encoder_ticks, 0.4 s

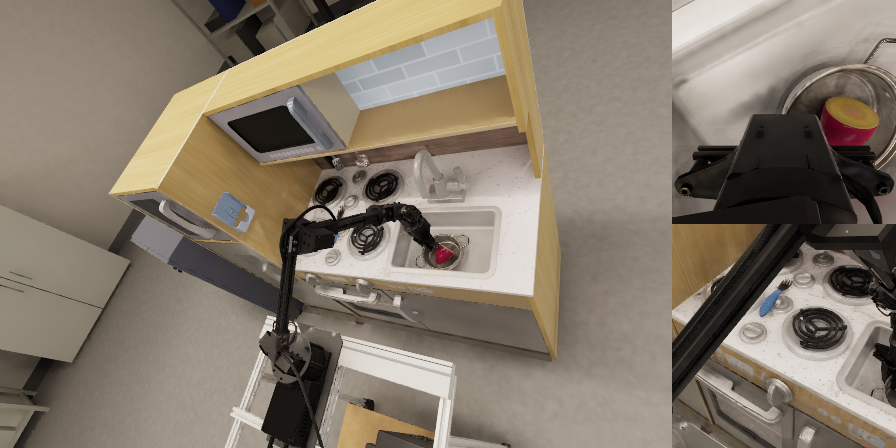R joints -21 54 -8 -11 45 12, 359 -166 23, -7 -14 -99, -43 -89 16, 8. Camera -13 -501 791, 40 60 -69, 28 -80 -53
1807,2660,1955,1925,2554,2188,8

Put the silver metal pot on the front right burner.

1806,2605,1967,1933,2598,2176,0
